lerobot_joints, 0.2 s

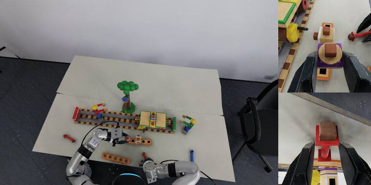R joints -76 -57 94 -44 -65 -3 65, 205 -60 13, 45 18 -87, -37 93 0, 31. L joints -51 57 -34 3 -38 22 -57, 296 56 92, 10 -86 -51, -99 -13 3, 31. Camera 49 -21 1073, 49 3 -87, 9 -100 1
{"right_j1.pos": -75.9, "right_j2.pos": -57.1, "right_j3.pos": 94.2, "right_j4.pos": -44.0, "right_j5.pos": -65.1, "right_j6.pos": -3.5, "right_j7.pos": 65.4, "right_grip.pos": 38, "left_j1.pos": -50.8, "left_j2.pos": 57.0, "left_j3.pos": -34.2, "left_j4.pos": 2.7, "left_j5.pos": -38.4, "left_j6.pos": 21.8, "left_j7.pos": -56.8, "left_grip.pos": 37}

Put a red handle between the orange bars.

{"right_j1.pos": -76.1, "right_j2.pos": -57.0, "right_j3.pos": 94.1, "right_j4.pos": -43.9, "right_j5.pos": -65.0, "right_j6.pos": -3.2, "right_j7.pos": 65.8, "right_grip.pos": 36, "left_j1.pos": -56.3, "left_j2.pos": 53.7, "left_j3.pos": -36.1, "left_j4.pos": 9.8, "left_j5.pos": -35.7, "left_j6.pos": 18.7, "left_j7.pos": -62.6, "left_grip.pos": 0}
